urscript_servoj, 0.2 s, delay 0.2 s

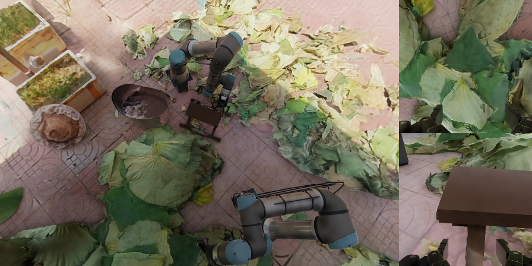R joints 209 -38 136 -204 -142 245, -138 -138 114, 60 53 -60, 69 -72 6, 68. L joints 72 -125 111 -102 -81 -16, 380 613 618, 47 2 -88, -2 100 1, 87. Camera 295 418 1712, -14 -29 -95, -90 44 0
servoj([3.6403, -0.6667, 2.3684, -3.5634, -2.4713, 4.2788]) # right
rq_move(58) # right
servoj([1.2601, -2.1897, 1.9417, -1.7874, -1.4081, -0.2869]) # left
rq_move(1) # left

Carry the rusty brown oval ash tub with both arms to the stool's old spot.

servoj([3.7181, -1.0173, 2.3877, -3.0128, -2.4271, 4.3616]) # right
rq_move(0) # right
servoj([1.1469, -2.0898, 1.8882, -1.7776, -1.4183, -0.4774]) # left
